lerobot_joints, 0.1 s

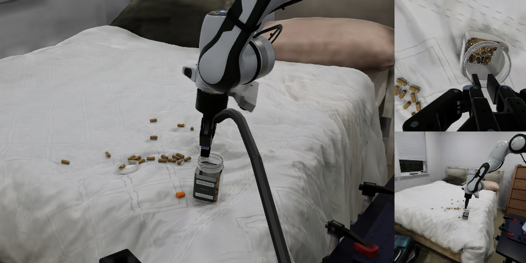R joints 11 28 -12 -126 11 162 -37, 588 -24 131, 14 -3 -99, -43 90 -9, 16. Camera -73 971 687, 52 -76 -39, -82 -57 0
{"j1.pos": 10.8, "j2.pos": 28.2, "j3.pos": -11.9, "j4.pos": -125.8, "j5.pos": 11.1, "j6.pos": 161.6, "j7.pos": -36.9, "grip.pos": 19}

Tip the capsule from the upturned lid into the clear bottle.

{"j1.pos": 17.3, "j2.pos": 25.2, "j3.pos": -17.6, "j4.pos": -126.7, "j5.pos": 9.1, "j6.pos": 162.0, "j7.pos": -27.0, "grip.pos": 23}
